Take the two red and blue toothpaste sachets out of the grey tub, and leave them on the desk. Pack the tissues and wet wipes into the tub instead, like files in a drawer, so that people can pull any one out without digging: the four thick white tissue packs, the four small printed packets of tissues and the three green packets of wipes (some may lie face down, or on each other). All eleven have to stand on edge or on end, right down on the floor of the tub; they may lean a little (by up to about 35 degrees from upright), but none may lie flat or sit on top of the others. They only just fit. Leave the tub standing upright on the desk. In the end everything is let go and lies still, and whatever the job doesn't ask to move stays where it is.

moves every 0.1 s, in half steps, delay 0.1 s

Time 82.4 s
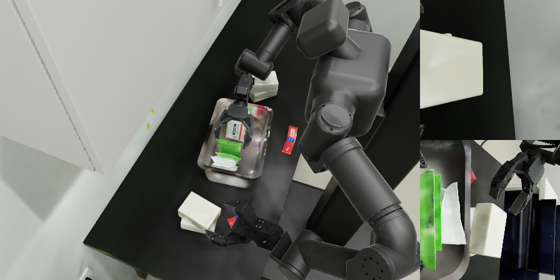C553 R524759437478542412403500525093e593694551 L507769379426547548555500584108e601678314

R499514498 L495518503
R499516498 L495518503
R500516500 L493516504
R500516500 L493518504
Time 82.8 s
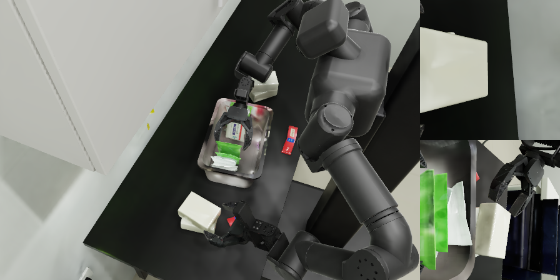C553 R524762437477542412403500525093e593695550 L506772379426547548555500584108e600681315

R500514500 L493518504
R501508497 L496510502
R502504499
hold
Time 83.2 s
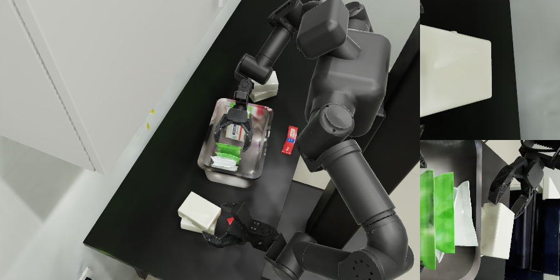C553 R524764437477542412403500525093e593696549 L505774380426547548555500584108e599683315

hold
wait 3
R500500500500500500514 L500502500500500500460
R500500500500500500508 L500502500500500500460
R500500500500500500506 L500500500500500500460
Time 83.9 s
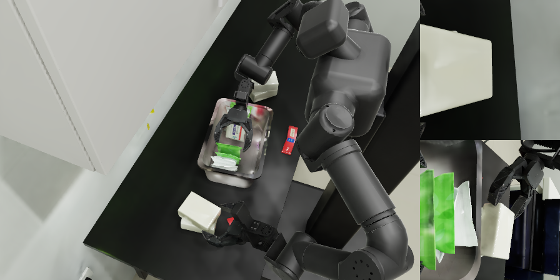C553 R524764437477542412403500525099e593696549 L505774380426547548555500584091e599683315

L500500500500500500473
L500500500500500500479
L500500500500500500479
L500500500500500500479
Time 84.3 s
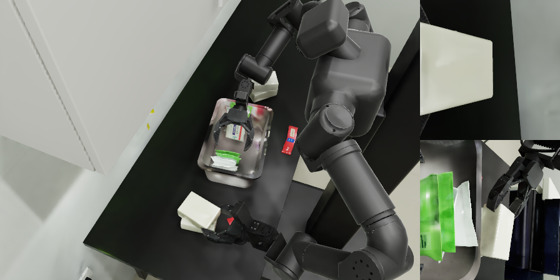C553 R524764437477542412403500525100e593696549 L505774380426547548555500584084e599683315

R502494508 L500486500
R504486516 L500472500
R505472533 L502450504495510498490
R507462546 L503438505491522496490
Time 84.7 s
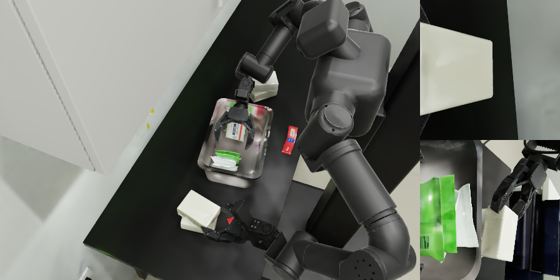C553 R526762440478542412403500524100e595693551 L506769380428548549557501582084e598677313

R514458563505502493500 L505422518487542493490
R519458569510502484500 L508420525482554491490
R526460579514504479500 L508422534480562496490e473426491
R531464585516506479500 L508428538482566500490e473454496
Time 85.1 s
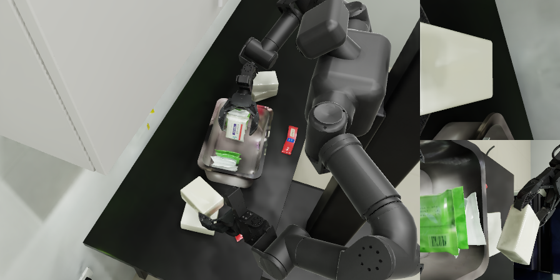C553 R531755453482549415404510526100e604684557 L508755386452558566582504557085e592662310

R539470590518510482500 L505434545482566505490
R540474589518514487500 L503440550484566508490
R547480588515518490500 L505446558487566511490
R548484588514520493500 L505450560489566514490
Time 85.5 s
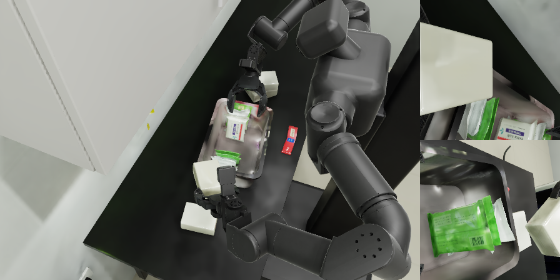C553 R540751471481561423408517536100e619673561 L510743396484564575599511511085e582658309

R553488588513524494500 L505454564491566518490
R552490586511526499500 L504456570493564521490
R552494586510528502505 L505460576493562526490
R554498585508532503505 L508464579495562530490
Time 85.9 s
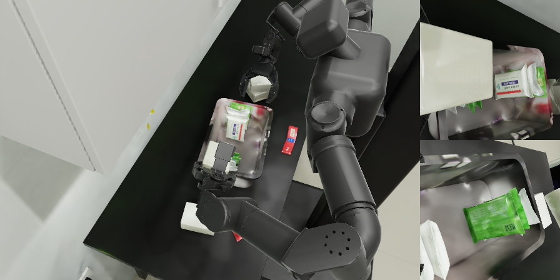C553 R550749489470567432416515553101e642664559 L512735409509569571591523465085e565661310

R555500582505534506505 L510468582495560534490
R556502581504536509500 L508474583494558537490
R557506579503538510500e608468426 L512478586494556541490
R557508579502538513500e597476422 L512484586493552544490
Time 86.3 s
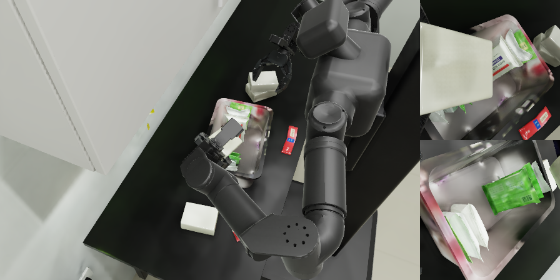C553 R561749505451567445431508571105e663656548 L514731425518577561560541431085e546664315

R548508579499540516500 L514492585488548547490
R548510579499542516500 L514496585485546550490
R551514575498542519500 L515504584483542551490
R551518571496540520500 L514512582481538552490
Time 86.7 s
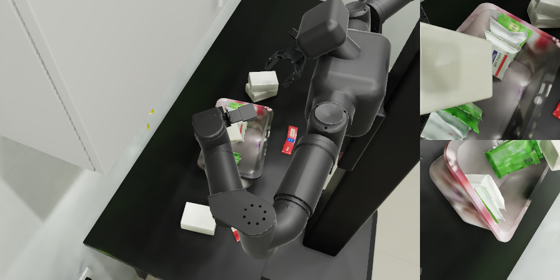C553 R570750520428558461452500588105e677655535 L515732441506588548520546413085e526666329

R546522569494540523500 L516526577475534553490
R540522567493540526500e537560450 L518536572470530551490e396496649
R535528561493540526500e536578446 L521554563467524550490e405498677
R526528556494540528500 L514566555463522552490
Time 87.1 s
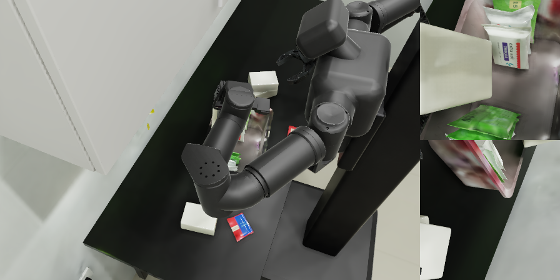C553 R579754534412543482479498598105e683663526 L516738456477593530487528405085e508668355

R514530542495532525500 L517582538464516540490
R506532530495526521500 L509588527468510534490
R494528519496514513500 L506572508478504522490
R490524512498506505500 L506552499486502512490
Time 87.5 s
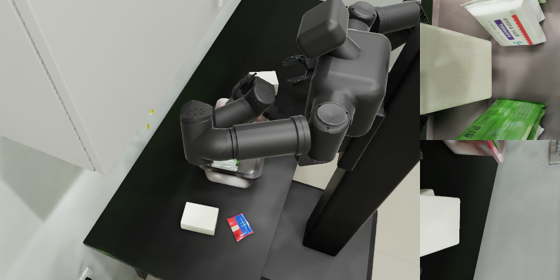C553 R582761540405530497496500600105e686676519 L518753463456589514475503403085e501670385

R490510507 L500526496493500504490e502496530
R495502503 L501510497e501488515
L496498500
hold
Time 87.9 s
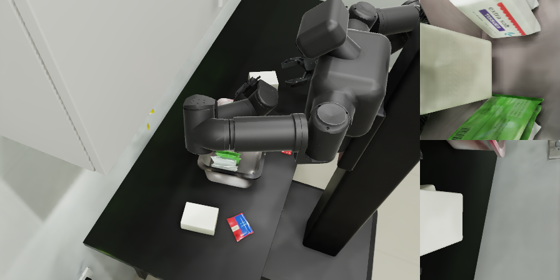C553 R581762540405530497497500600105e685680518 L518756462455588511475499403085e501671391

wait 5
R497506504 L501506502
R494512505500498500500 L501510502
R491514504 L501514502
R489514505501496502500 L503516501
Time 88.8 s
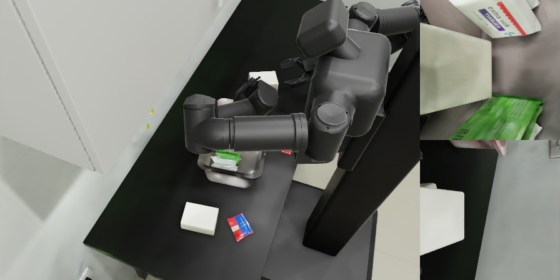C553 R580764541405530497496500600105e685682519 L517757463454588511475499403085e501671392

R491514504 L503516501
R491514504 L503516501e502500513
R490512503500498500500 L503516501e502500513
R489514501 L500514500
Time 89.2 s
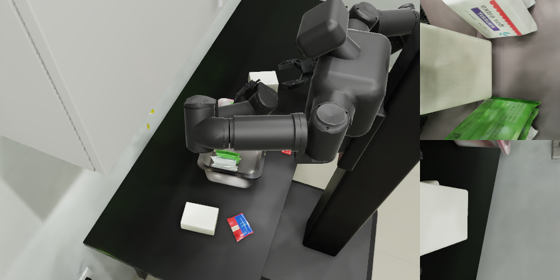C553 R578766542404529495495499600105e683686520 L518760463455588511475499403085e502672393

R489514501500496500500 L498514501
R491516500 L501516502
R492516502 L503516501
R491514500500498500500 L502516499
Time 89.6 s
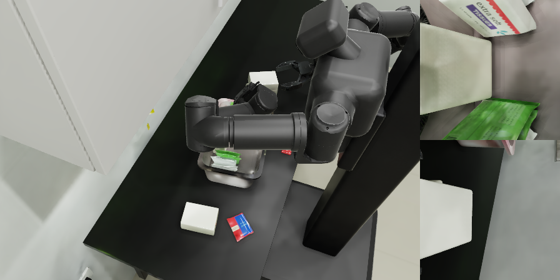C553 R576770542405529494493499600105e681689520 L518763463454588511475499403085e502673394

R491514500 L502516499
R491514500 L502516499
R491516500 L503516501
R491516500 L502516499
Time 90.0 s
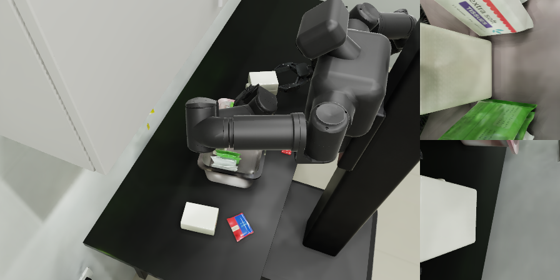C553 R574772542405529493492500600105e680691520 L518766463454588511475499403085e502675395

R494510501 L502510499
L502504499
hold
hold
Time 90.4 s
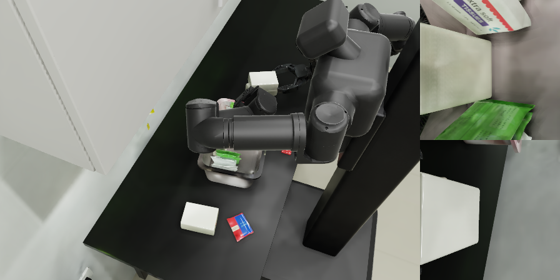C553 R574774542405529493492500600105e679693520 L518767463454588511475499403085e502675395

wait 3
R500500500500500500460 L500500500501500502514
R500500500500500500460 L500500500501500502508
R500500500500500500462 L501502497500500500506
R500500500500500500478
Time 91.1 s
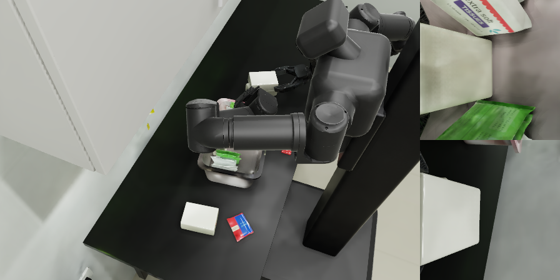C553 R574774542405529493492500600085e679693520 L518767463454588512475500403093e503676395

R500500500500500500479
R500500500500500500479
R500500500500500500479
R500486500 L502492499
R500474500 L504484500
R498454496507488496490 L504464500
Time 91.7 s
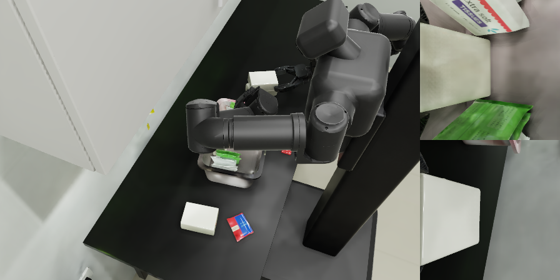C553 R573771542405529493492500600085e680689522 L519766463454588512475500403092e502675394

R499444494516476492490 L505448497
R489428483525462487490 L499444489504500498500
R486422471531454482490 L492450479506500495500
R478420460535446485490 L479462459512496492500
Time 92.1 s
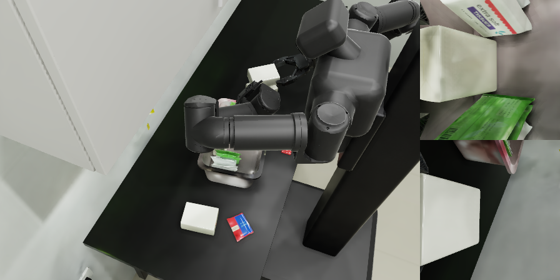C553 R571759539411540477469486594084e680676529 L519757460456589513475502403092e502670387

R478426451536444487490e496428518 L474468444515496490500
R472434449535444489490e495452512 L472482427513496489500
R467432447534444492490 L472490422511494490500
R461440441533444495490 L475498419508494494505
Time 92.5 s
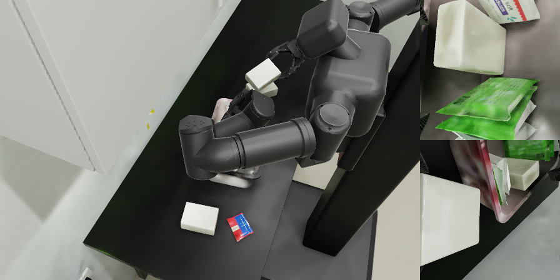C553 R567746528430556456433470568084e677663535 L514753447463590521478513403092e504665364

R461444435534442496490 L478502417507496496505
R460450429535442498490 L482508415504498498507
R458452425535442503490 L482510415502496499505
R457456419534442505490 L486512418500496500505
